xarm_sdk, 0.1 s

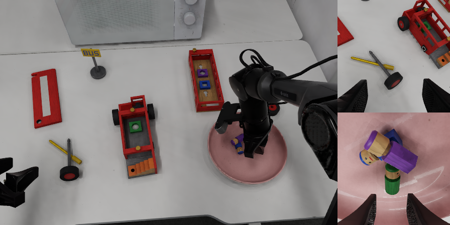R 296 -314 44, -21 -33 -92, 88 -48 -3, 32. L 216 224 178, 63 -40 -67, -42 -90 15, 59. Camera 0 -54 693, 53 -4 -85, -7 -100 0
right.set_servo_cartesian([295.9, -313.8, 44.0, -178.1, 23.0, 61.8])
right.set_gripper_position(277)
left.set_servo_cartesian([215.9, 224.1, 178.1, 167.6, -47.1, -16.1])
left.set_gripper_position(501)

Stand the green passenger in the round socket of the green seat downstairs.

right.set_servo_cartesian([304.7, -312.5, 49.2, -179.9, 21.6, 60.7])
right.set_gripper_position(269)
left.set_servo_cartesian([216.0, 224.1, 178.2, 167.6, -47.1, -16.0])
left.set_gripper_position(511)
